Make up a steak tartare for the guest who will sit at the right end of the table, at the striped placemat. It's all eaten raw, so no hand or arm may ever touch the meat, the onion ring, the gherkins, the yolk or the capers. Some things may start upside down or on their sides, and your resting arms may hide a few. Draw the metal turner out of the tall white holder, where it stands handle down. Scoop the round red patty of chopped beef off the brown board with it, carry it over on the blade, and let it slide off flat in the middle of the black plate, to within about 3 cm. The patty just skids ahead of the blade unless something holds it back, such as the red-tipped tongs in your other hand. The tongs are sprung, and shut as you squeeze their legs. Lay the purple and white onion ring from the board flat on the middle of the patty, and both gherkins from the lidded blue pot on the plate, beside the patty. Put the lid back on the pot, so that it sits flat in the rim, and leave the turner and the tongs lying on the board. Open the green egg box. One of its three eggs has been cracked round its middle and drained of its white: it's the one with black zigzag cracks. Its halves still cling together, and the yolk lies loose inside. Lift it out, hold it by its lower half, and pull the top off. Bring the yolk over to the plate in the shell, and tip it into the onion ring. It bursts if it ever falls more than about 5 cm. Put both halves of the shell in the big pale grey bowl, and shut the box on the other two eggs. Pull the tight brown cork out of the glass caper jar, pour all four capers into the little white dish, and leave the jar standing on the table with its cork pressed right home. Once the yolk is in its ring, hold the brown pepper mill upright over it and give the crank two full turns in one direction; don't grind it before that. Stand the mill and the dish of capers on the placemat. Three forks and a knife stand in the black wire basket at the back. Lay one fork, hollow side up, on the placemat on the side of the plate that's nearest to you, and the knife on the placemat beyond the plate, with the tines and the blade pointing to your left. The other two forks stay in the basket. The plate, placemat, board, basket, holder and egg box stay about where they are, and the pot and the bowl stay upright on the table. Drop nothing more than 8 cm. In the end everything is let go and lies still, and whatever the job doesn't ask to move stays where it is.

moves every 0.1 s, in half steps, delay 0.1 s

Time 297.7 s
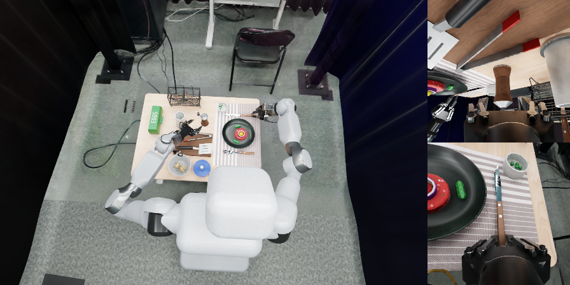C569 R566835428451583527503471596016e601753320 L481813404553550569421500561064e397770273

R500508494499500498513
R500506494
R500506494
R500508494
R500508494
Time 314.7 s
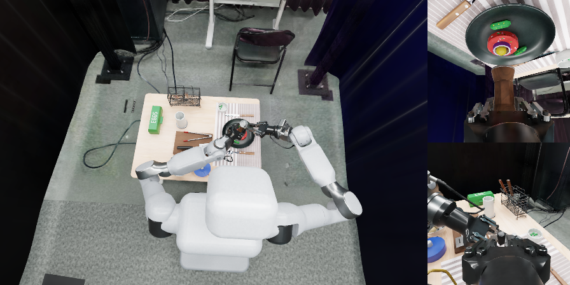C569 R547780382420547538542499591017e640744270 L548797392553550569420500561038e424772310

R538502541
R524502546
R512502545
R500502543
R491502542
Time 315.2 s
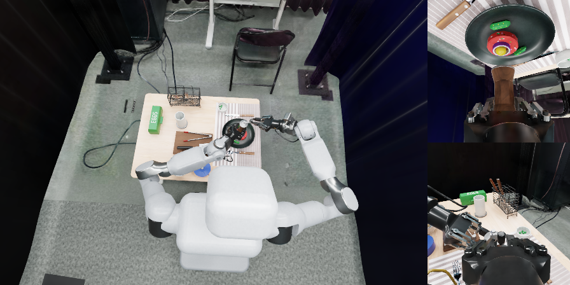C569 R553780392421547539543498590017e638746276 L548797392553550569421500561038e424772310

R479502537
R473502534
R467502523
R465502517
R461502507
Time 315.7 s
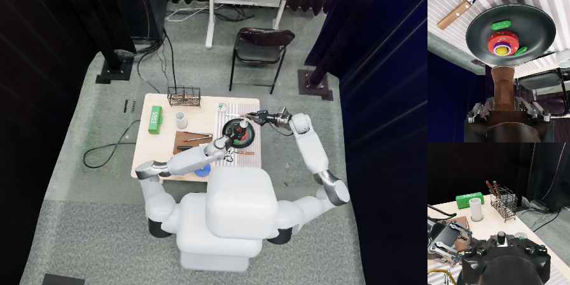C569 R547780400421547539543498590017e633749284 L548797392553550569421501561038e424772310

R460502500
R463502487
R465502478
R471502467
R477502461
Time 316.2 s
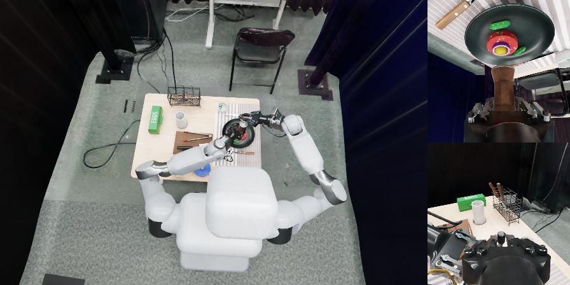C569 R538780397421547540544498590017e632751284 L548797392553550569420500561038e424772310

R486502456
R495502454
R499502472e519482479 L497500503
R506502479e518478481 L495500504
R512502477 L495500504
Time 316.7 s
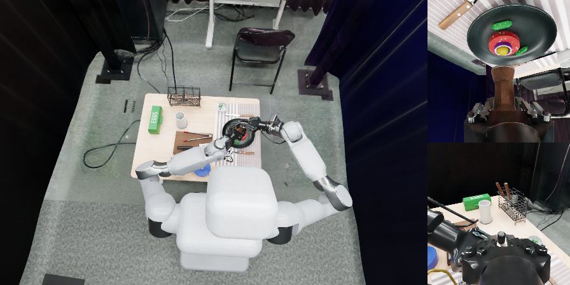C569 R536780388421547539544498590017e636749277 L549797392554550568421501561038e424772310

R513504478 L494502505
R511504488 L494502505
R512504492 L495502504
R513502494 L495502504
R516504494 L494502505
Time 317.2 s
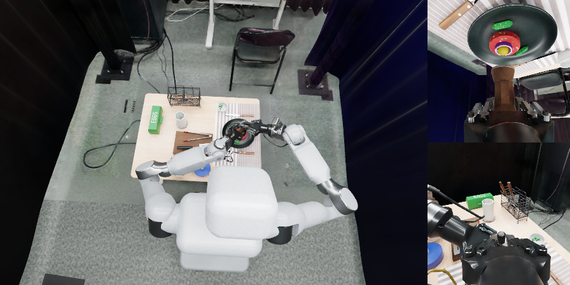C569 R538780384421547539543498590017e638746274 L549797392554550568421501561038e424772310

R515504495 L494502505
R514502498 L495500504
R516502500 L497500503
R511502501 L497500503
R508502503 L497500503
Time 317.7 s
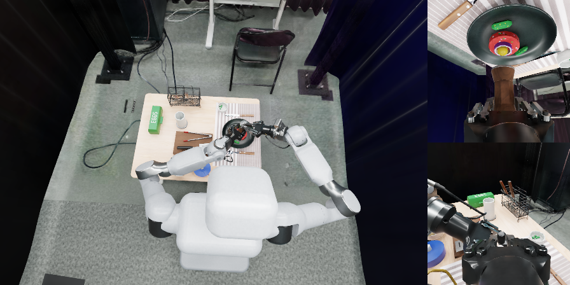C569 R541780383420547538543498590017e640744272 L549797392553550568421501561038e424772310

R507502505
R507502505
R505502503
R505502503
R504502505
R504502505
R504502505
R504502505
R504502505
R504502505
R503502503
R504502502
R504502502
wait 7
R503500503500502500523
R503500503500502500523
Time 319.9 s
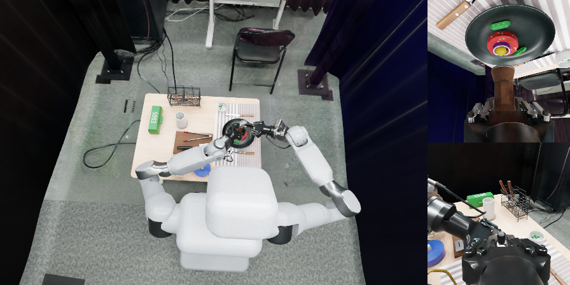C569 R542780383421547539543498590020e640744272 L548797392553550569421500561038e424772310

R500500500500500500517
R492494494500498503505 L497504503
R491492492 L497504503
R492492494 L498504501
R490492495 L498504501
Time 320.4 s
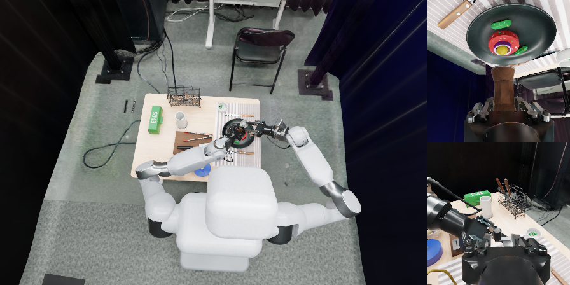C569 R543781384422547540545499589039e640743271 L548797392553549569421501561038e424772310

R489492494 L498504501
R489492494 L498504501
R507474486 L498504501
R521456479
R527448476
R523452472 Le493480519
R509470479 L479510518e474468519
R494486490 L455518539
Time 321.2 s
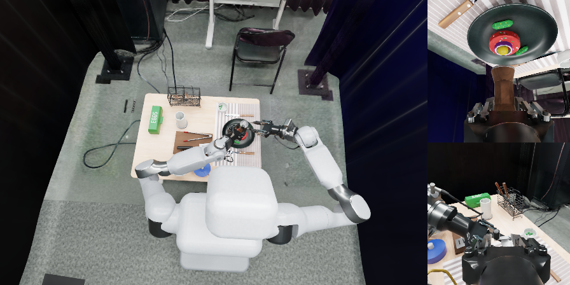C569 R551773381422547541546499589039e644737266 L548797392554549569421501561038e422771311

R485492489 L438526551
R487492491 L440524550
R487492491 L441522551
R487492491 L462512536
R487492491 L461512534
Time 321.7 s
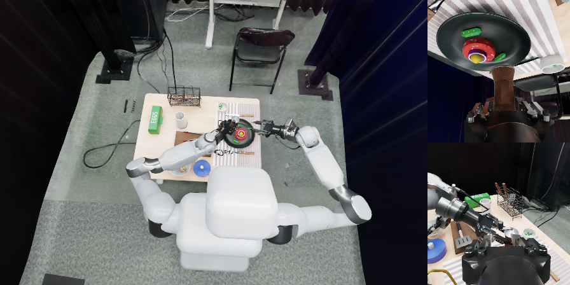C569 R552773380422547541546498589039e644736266 L536803403553550568421501561038e414765311

R487492491 L456514541e477476504
R490496495 L436522555e476474503
R495496497 L459516533
R496498498 L464518529
R496498498 L458520537
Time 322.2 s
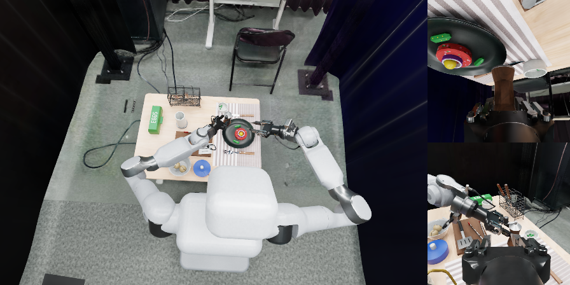C569 R550772379421547540545499590039e644736266 L527807412554549568421501562038e410761311

L441526548
L459516533
L481524514
L492532507
L491540505
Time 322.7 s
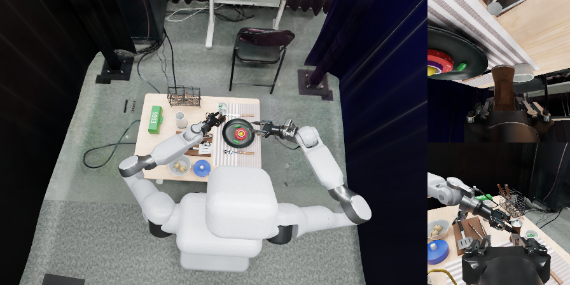C569 R550772379421547540544499590039e644736266 L518812419553549569421500561038e408759311

L493534501
L494526502
L497516500
L499514498
L499514498
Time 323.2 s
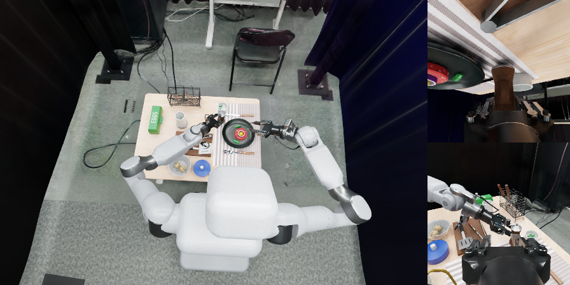C569 R550772379421547540544499590039e644736266 L517817420553549569421500561038e409761311

L499516498
Re504490502 L499516498
Re504490502 L500516497
R504502502 L500514497
L500510497
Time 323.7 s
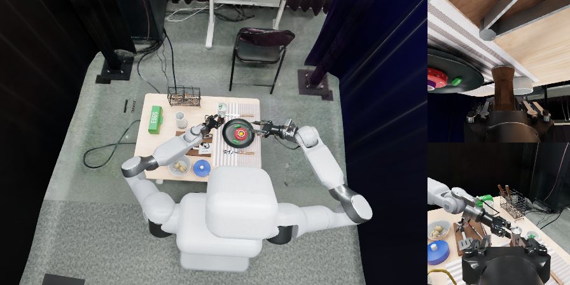C569 R549771379421546539544499590039e644735266 L517821419553549569421500561038e410762311

L500504500
R503504500 L502502499498500501522
R503504500 L500502497498500501522
L500500500498500501519
L497502500498500501506
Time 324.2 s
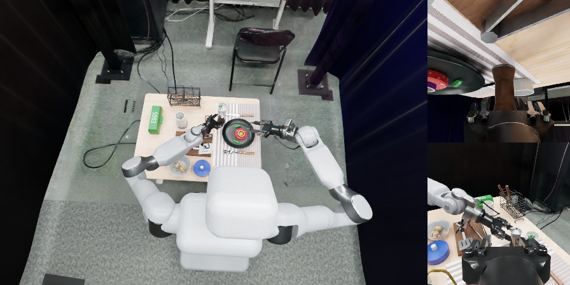C569 R549771379421546539544499590039e644735266 L518821419553550569421500561056e410762311

hold
L499504498
L499504498
L499504498
L499504498
L499504498
L497502500
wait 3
L484482482
L473464465
L467454459
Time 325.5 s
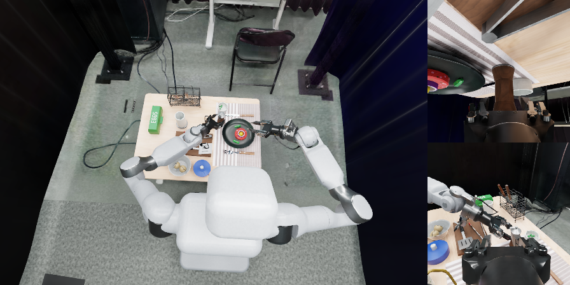C569 R550772379421546540544499590039e644735266 L514818416552551569420500561060e407760309

L472454455
L484442472
L496430490
L504446502
L501476504
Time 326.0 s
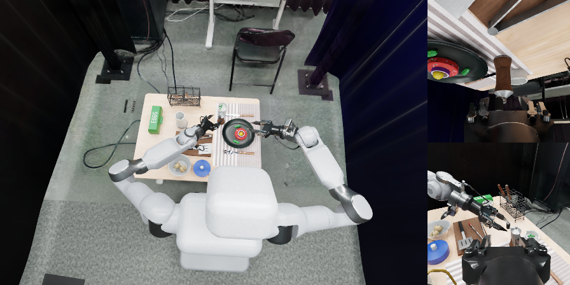C569 R550772379421546540544499590039e644735266 L511806411553551568421500561060e399755305

hold
hold
L490490488
L482476476
L473462465502500499507
L471454457502500499507
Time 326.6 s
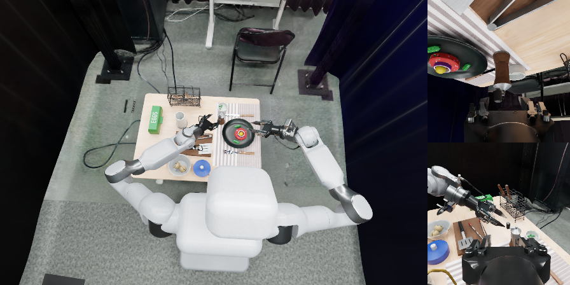C569 R550772379421546540544499590039e644735266 L508801408552551568421500561061e396752303

L468452454500500500508
L471450454500502500505
L483470475
L496490493
hold
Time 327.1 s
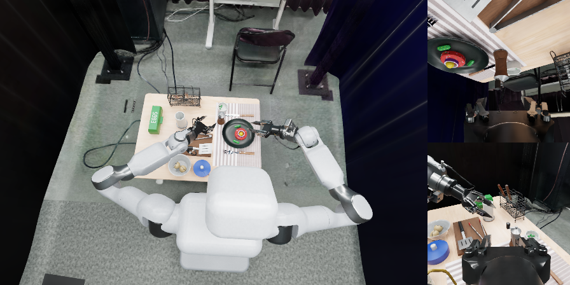C569 R550772379421546540544499590039e644735266 L501792399553550569421500561070e388745295

hold
hold
hold
hold
hold
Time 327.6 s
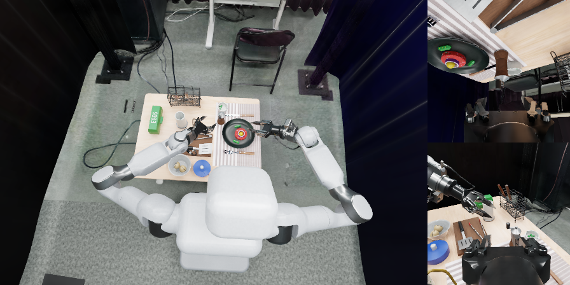C569 R550772379421546540544499590039e644735266 L501792399553550568421500561070e388745295

hold
hold
hold
hold
hold
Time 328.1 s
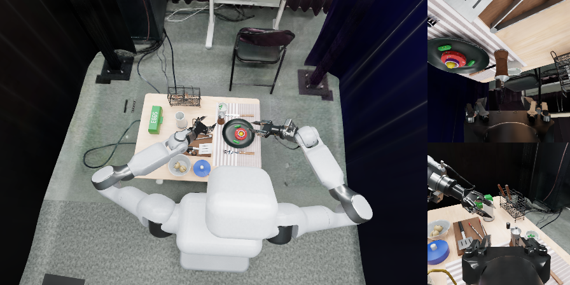C569 R550772379421546540544499590039e644735266 L501792399553550568421500561070e388746295

hold
hold
hold
hold
hold
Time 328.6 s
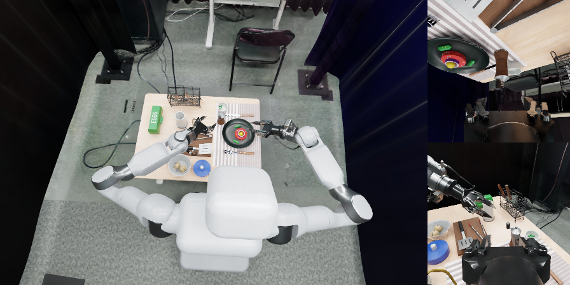C569 R550772379421546540544499590039e644735266 L501792399553550568421500561070e388746295

done
